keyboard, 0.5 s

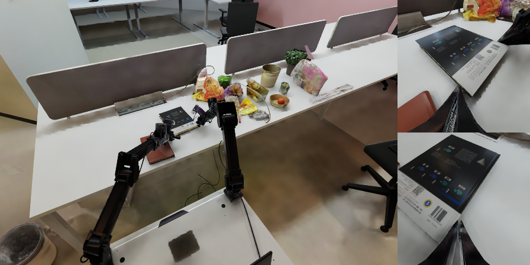R -11 889 1056, -63 72 30, 43 1 90, 0. L -173 884 945, 23 50 83, 96 1 -27, 0. Camera 906, 0 68 73, 100 0 0

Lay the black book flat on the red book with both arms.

R> d5 s53 k2 j1 L> d18 r1 s36 k2 j1
